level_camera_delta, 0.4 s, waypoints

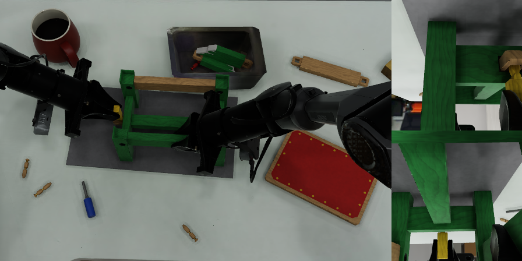R -26 868 360, -68 73 7, -9 1 -100, 14. L -152 878 424, 74 67 -5, 6 1 100, 13. Camera 955, 0 92 40, 100 0 0

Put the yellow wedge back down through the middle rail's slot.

R505506498499500499486 L500515500500499506487
